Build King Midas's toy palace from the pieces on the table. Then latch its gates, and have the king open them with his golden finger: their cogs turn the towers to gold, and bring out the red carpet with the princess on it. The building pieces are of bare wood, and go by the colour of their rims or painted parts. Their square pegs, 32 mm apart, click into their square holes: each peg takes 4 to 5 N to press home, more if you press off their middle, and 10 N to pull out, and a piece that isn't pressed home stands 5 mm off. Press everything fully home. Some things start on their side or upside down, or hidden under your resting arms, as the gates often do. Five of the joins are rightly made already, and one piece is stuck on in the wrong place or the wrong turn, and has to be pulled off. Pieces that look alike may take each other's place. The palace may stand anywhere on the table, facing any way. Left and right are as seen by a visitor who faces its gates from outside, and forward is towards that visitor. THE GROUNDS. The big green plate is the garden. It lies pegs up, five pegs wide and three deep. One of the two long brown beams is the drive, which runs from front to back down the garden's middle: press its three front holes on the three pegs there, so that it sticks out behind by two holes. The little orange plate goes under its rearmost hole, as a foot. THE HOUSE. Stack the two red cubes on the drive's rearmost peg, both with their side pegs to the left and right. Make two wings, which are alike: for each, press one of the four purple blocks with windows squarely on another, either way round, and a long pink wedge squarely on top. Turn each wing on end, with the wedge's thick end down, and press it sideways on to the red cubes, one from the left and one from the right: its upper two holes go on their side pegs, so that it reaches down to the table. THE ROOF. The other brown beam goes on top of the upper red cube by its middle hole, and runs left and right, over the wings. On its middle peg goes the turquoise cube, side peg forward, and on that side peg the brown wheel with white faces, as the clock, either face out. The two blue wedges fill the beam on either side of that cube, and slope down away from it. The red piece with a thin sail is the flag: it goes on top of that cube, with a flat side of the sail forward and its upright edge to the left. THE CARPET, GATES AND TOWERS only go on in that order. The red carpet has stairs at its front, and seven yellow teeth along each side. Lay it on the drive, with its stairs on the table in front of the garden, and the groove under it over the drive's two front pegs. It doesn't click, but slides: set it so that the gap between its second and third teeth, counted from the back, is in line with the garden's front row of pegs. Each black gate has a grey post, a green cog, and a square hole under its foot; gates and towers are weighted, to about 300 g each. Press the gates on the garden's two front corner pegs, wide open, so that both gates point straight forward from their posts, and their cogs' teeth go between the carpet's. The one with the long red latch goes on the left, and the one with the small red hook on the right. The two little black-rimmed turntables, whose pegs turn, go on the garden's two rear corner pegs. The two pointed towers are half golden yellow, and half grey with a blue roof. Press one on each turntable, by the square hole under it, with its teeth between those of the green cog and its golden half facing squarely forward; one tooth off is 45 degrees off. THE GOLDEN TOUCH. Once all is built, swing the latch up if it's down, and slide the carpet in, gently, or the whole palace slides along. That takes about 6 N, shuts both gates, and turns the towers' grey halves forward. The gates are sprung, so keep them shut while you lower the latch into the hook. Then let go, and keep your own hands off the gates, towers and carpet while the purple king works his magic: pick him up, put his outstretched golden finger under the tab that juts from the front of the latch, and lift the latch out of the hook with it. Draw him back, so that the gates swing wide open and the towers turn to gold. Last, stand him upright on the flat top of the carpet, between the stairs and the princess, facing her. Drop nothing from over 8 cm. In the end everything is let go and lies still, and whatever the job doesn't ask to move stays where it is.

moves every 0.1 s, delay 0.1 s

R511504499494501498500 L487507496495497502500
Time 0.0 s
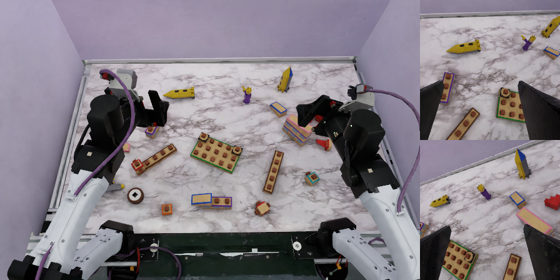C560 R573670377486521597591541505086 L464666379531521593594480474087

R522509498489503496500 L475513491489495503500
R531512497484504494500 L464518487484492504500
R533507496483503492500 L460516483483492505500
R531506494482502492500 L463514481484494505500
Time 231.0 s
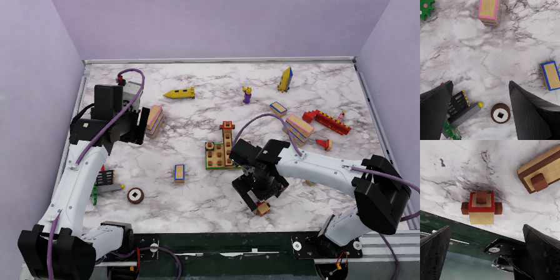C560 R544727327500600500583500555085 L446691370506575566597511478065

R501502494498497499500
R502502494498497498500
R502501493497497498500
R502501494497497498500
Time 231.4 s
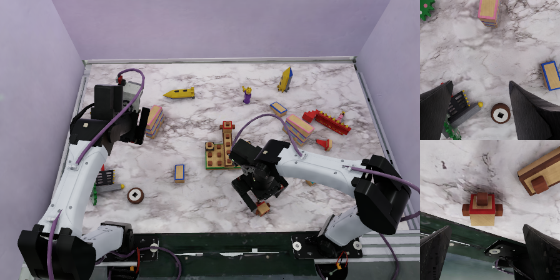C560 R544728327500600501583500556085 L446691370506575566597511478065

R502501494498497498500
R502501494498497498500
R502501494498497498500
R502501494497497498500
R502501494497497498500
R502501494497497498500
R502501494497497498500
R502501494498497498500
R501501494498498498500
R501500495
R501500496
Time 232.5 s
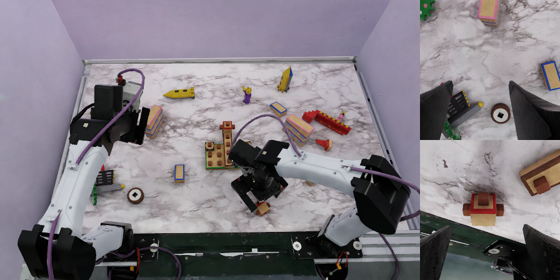C560 R544728327500600500582500557085 L446691370506575566597511478065

R501500497
R501500497
R502500497
R501500497
R501500497
R501500497
R501500497
R501507495498503499500
R500513494498505499500
R500514494498506499500
R499515496499505500500
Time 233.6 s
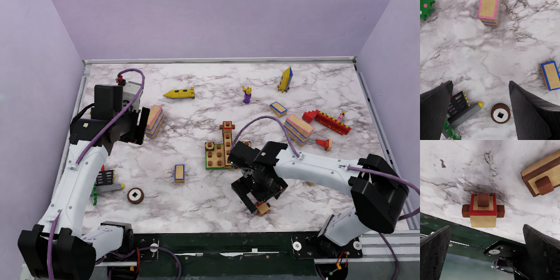C560 R544730326501600499583499556085 L446691370506575566597511478065

R497513499500504501500
R497512500500503501500
R497509500
R497509500
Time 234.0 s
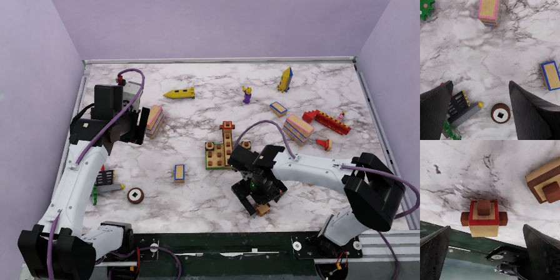C560 R544733325502600498584500554085 L446691370506575566597511478065

R498509500
R499510500
R499511500
R499508500
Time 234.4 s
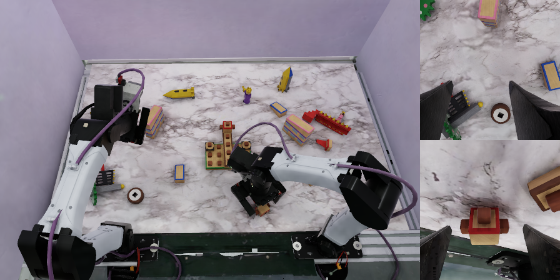C560 R544736325502600498584500554085 L446691370506575566597511478065

R498505500
R498502500
hold
hold
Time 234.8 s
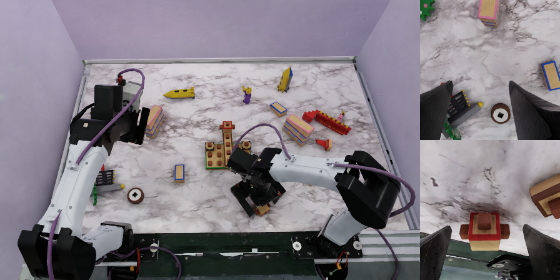C560 R544737325502600498584500554085 L446691370506575566597511478065

hold
R500501499500502500460
R500501499500502500460
R500501499500501500460
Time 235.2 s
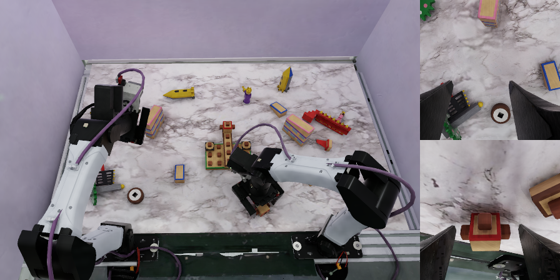C560 R544737325501600498584500553064 L446691370506575566597511478065

R500501499500501500460
R500501499500500500460
R501501499500500500460
hold
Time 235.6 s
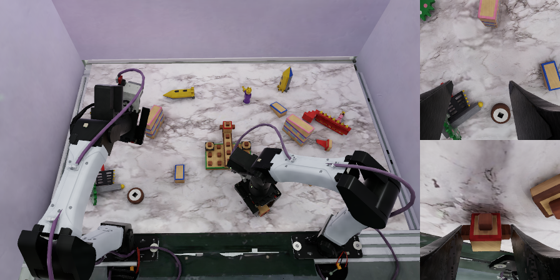C560 R544737325501600498585500553053 L446691370506575566597511478065

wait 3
R500493500
R500484500
R498469504503500501490
R496453509506499503490
R491449521513498507490
R489453530520497509490
R491466535523497508490
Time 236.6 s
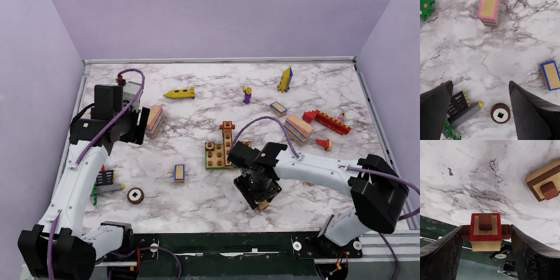C560 R541728328496600503585502553053 L446691370506575566597511478065

R491474539525497507490
R486477545527497508490
R482477549529498510490
R481477551531499511490
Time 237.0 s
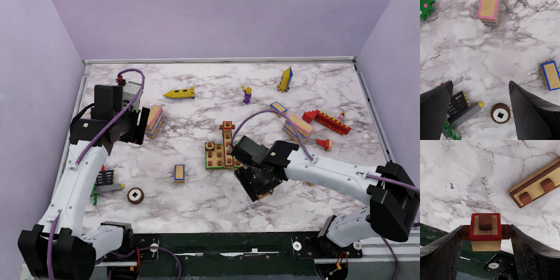C560 R540723336490597521584497555053 L446691370506575566597511478065

R481477552531500511490
R482476552531501511490
R481474553532502511490
R481471554533504512490
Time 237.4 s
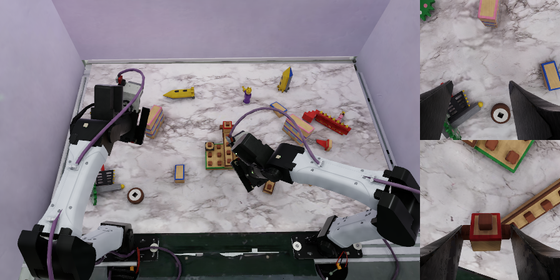C560 R535720346482589542583491554053 L446691370506575566597511478065

R481468556533505512490
R480464557533507513490
R480461558533508514490
R480462557533510514490
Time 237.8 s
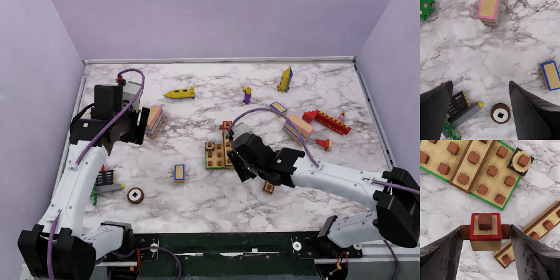C560 R530717357476575562585486550053 L446691370506575566597511478065

R482463557532511513490
R484464556531513513490
R486463556531514513490
R489460555531515514490
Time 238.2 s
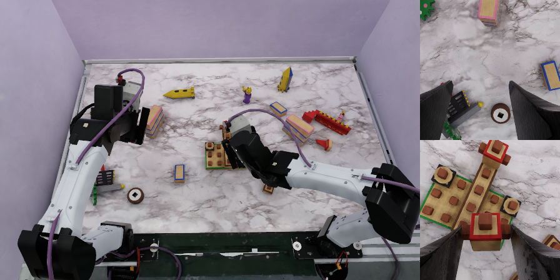C560 R524713369474555579590484541053 L446691370506575566597511478065

R491457555530516515490
R492456554530518516490
R493455553529519517490
R493458551528519517490
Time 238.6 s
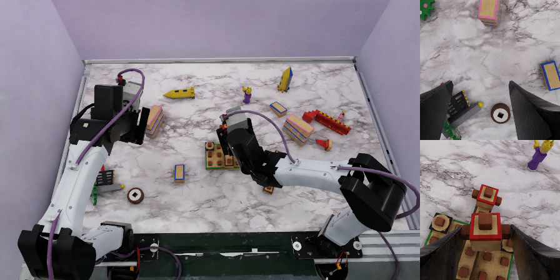C560 R520709381478535591594484529054 L446691370506575566597511478065

R493458551527520518490
R495464544525518518490
R498472536522515517490
R502478527518512515490
